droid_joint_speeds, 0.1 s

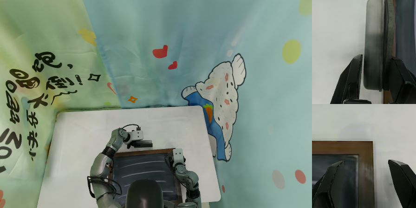R joints -18 -15 -9 -39 64 86 -43, 267 -148 53, 68 4 -73, 5 -100 0, 51. L joints -83 43 -66 34 -28 24 -70, 340 59 77, -5 -55 -84, -100 -2 8, 27. Camera 69 -15 1066, 47 -3 -88, -3 -100 2

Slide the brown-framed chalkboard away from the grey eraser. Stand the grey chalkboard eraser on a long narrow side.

[0.02, 0.00, 0.03, -0.01, 0.02, -0.03, -0.02, 0.38, 0.00, 0.00, -0.01, 0.00, -0.01, 0.00, 0.00, 1.00]
